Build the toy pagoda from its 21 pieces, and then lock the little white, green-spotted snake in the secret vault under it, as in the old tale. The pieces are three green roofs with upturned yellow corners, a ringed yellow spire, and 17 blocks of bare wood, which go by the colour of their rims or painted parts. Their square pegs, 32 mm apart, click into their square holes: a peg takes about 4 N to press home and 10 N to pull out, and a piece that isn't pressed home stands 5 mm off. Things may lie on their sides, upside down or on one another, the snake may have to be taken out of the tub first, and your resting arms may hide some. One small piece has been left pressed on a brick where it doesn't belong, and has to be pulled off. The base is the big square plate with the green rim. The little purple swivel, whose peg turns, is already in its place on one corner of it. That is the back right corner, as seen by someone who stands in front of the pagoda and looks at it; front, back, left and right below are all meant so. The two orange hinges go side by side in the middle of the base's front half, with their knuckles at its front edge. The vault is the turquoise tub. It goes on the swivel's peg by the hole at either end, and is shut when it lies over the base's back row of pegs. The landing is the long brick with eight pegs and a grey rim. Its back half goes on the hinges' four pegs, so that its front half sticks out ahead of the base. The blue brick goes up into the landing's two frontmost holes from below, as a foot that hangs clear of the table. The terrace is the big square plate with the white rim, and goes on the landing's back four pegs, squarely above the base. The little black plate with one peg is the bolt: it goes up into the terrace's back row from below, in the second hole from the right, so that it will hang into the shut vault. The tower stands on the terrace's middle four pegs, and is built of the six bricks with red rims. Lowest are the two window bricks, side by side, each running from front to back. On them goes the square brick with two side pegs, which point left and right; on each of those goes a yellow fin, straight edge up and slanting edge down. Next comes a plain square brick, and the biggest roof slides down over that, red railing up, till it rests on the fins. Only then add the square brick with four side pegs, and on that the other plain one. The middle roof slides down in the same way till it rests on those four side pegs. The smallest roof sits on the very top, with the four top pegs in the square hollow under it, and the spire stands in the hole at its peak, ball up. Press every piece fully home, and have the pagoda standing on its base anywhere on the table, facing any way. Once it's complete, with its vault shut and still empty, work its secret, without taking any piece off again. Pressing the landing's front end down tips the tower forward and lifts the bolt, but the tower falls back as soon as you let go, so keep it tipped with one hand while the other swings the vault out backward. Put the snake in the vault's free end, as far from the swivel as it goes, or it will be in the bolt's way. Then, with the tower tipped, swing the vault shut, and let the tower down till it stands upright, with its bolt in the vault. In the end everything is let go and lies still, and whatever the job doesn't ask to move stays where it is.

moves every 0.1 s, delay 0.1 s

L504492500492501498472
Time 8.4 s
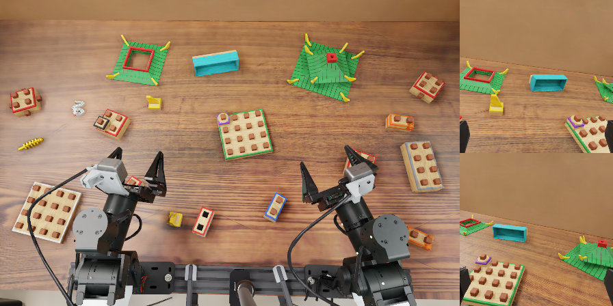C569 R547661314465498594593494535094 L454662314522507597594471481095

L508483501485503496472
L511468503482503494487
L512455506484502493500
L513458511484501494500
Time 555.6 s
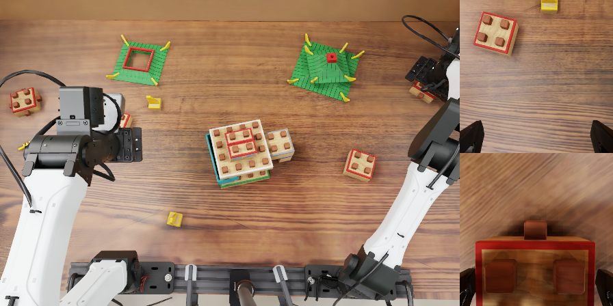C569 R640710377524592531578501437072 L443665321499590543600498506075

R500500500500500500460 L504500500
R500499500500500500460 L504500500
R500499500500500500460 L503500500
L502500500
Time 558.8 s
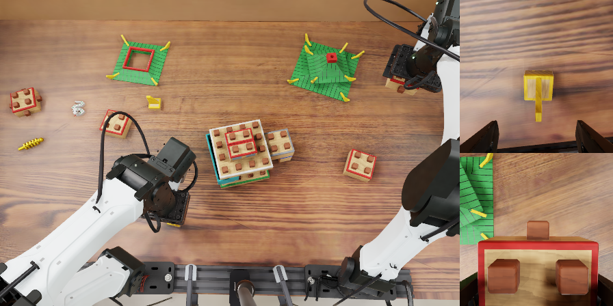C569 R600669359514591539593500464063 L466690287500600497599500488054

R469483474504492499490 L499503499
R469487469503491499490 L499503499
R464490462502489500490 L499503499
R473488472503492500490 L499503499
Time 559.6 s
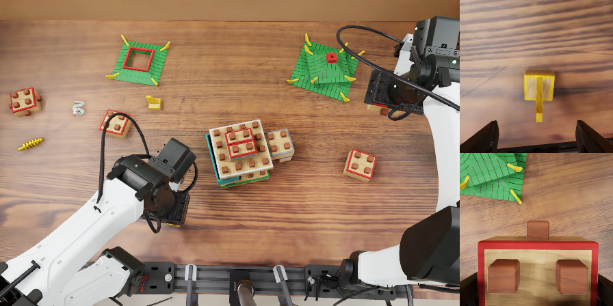C569 R584664342509590543598500479063 L466691286499600496599500489054

R476498469503491500490
R476504465502491500490
R474507461502490500490
R479504469503491500490
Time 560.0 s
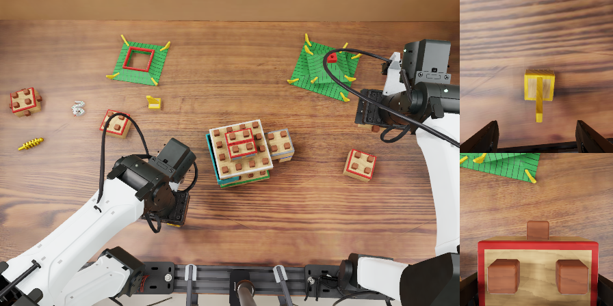C569 R577664333506589545599500486063 L466691286499600496599500490054

R482505473502492500490
R484508476501493500490
R485509477501493500490
R487507480501494500490
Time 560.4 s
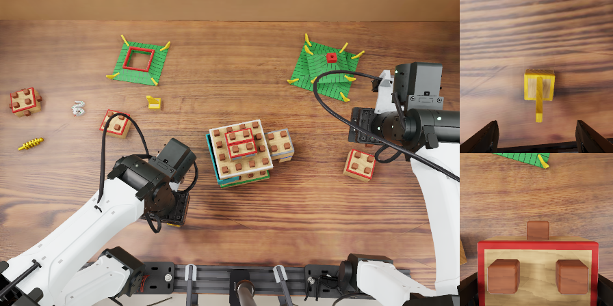C569 R573665326503588547600500493063 L466691286499600496599500490054

R489506483501495500490
R490506485501495501490
R490506485501496501490
R490506485501495501490
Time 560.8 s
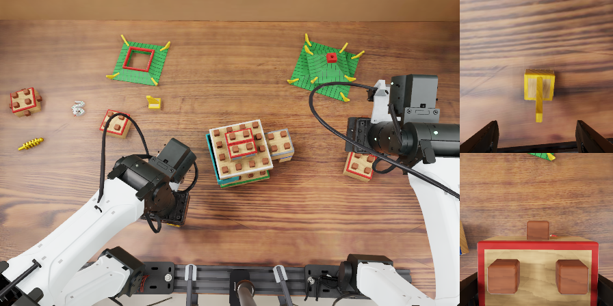C569 R571666323502588547600500496063 L466691286499600496599500490054

R490506486501495500490
R490506487501496500490
R491505490501497500490
R494504492
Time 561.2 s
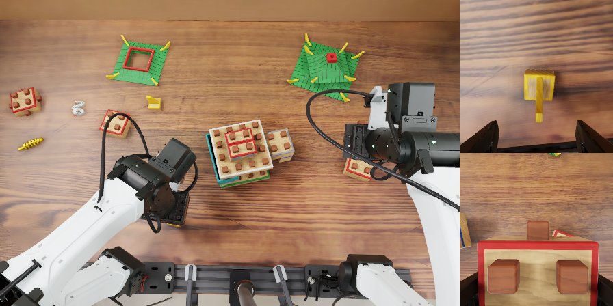C569 R569667320501588548600500498063 L466691286499600496599500490054

R495504493
R496504493
R496504493
R496504493
R496504493
R496504493
R496504493
R496504493
R496502495
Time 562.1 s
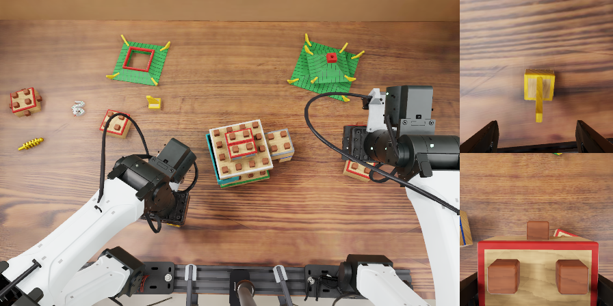C569 R569668320501588548600500499063 L466691286499600496599500490054

R498501497
R499501498
R499501498
R499501499
R499501499
R499502499
R499501499
R499501499
R500501499
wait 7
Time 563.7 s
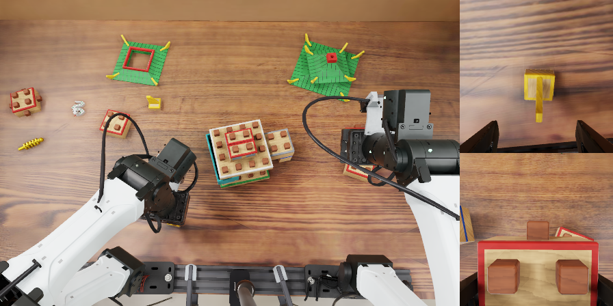C569 R568668319500587549600500500063 L466691286499600496599500490054

hold
L501510500500501500500
L501520499500502500500
L500527497499503500500
L499525497499503501500
L500521497499503501500
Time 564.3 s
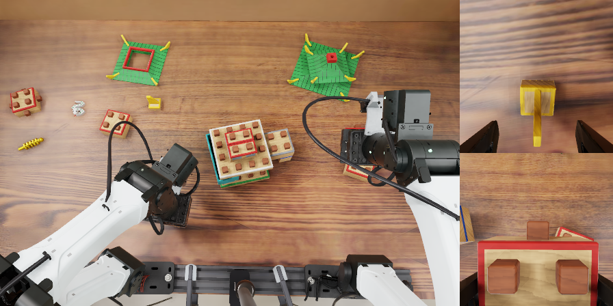C569 R568668319500587549600500500063 L467698286500600497599500489054

L500512498499503500500
L499510499
L500510501
L499511500
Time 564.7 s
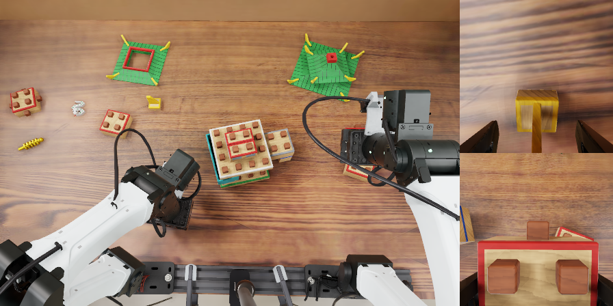C569 R568668319500587549600500500063 L467703286499600496599500487054

L499510499
L499506500
L499506500
L500507500
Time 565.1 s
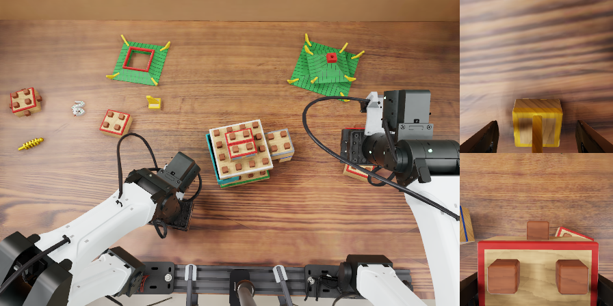C569 R568668319500587549600500500063 L467706286499600496599500487054

L500508500
L499506500
L499503500
hold
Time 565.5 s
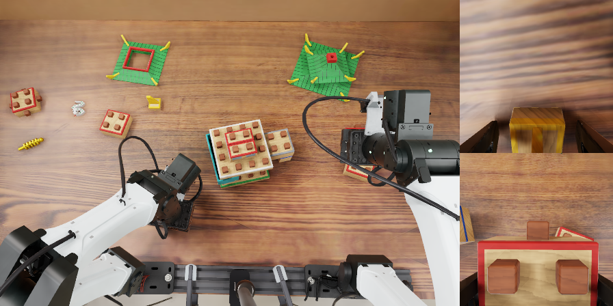C569 R568668319500587549600500500063 L467708286499600496599500487054

hold
hold
L500500501500501500460
L500500501500501500460
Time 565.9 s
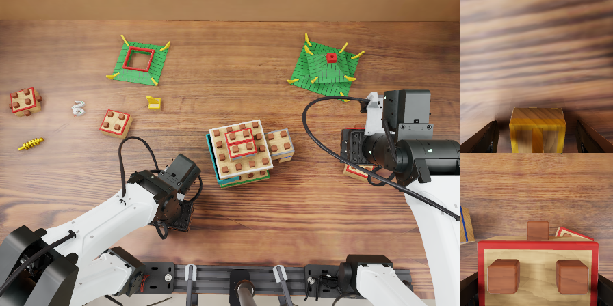C569 R568668319500587549600500500063 L467708286499600496599500486043

L500500501500501500468
L500499501500500500470
L500499501500500500470
L500499501500500500470
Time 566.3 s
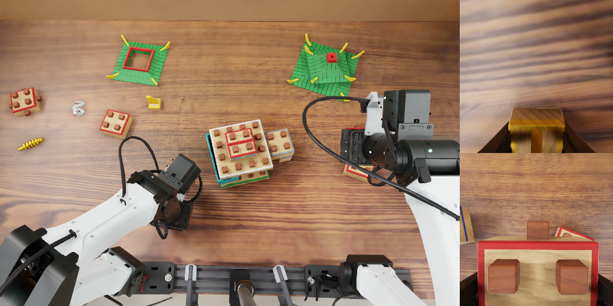C569 R568668319500587549600500500063 L467708285499600496599501486030

R490499507504493500490 L500486501
R479498513509486500490 L500472501
R474497514511482500490 L506459509503499497490
R473497510510482500490 L516451523509498492490
R475497508509483500490 L517451524509496491490
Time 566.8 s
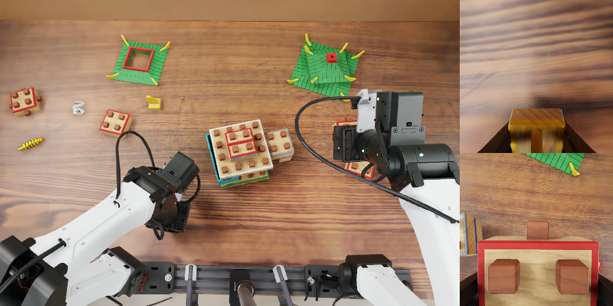C569 R563667324495582557599499510063 L465702284497600492599502486030

R475496506508483500490 L517452523509494489490
R475496506508483499490 L518453524509492487490
R475495506509483499490 L519452525509491486490
R481497503506487499490 L514463519507492489490
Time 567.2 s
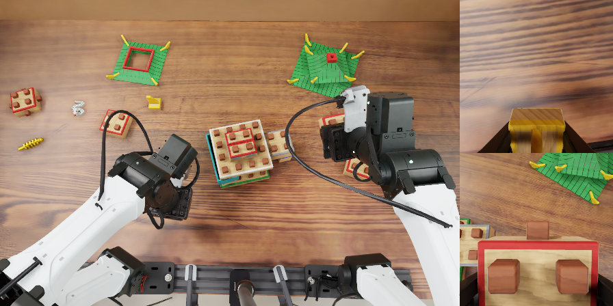C569 R556665328486575565597497525063 L470688290506600499599494489030

R481497501506487499490 L513462517507492488490
R479495503508486499490 L511457515507492488490
R475494503510484499490 L513449518509491486490
R481496501507487499490 L511459515508493488490
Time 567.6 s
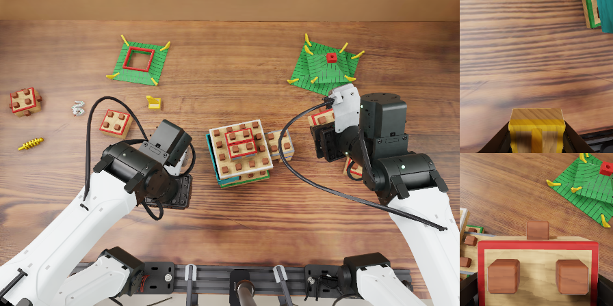C569 R550664330478569569593493536063 L473678294515599503599485495030

R481496499506487499490 L510458512507493488490
R479494500508487499490 L508454509506493488490
R475492500510485499490 L509445512509492486490
R481495499507488499490 L507457510508493488490
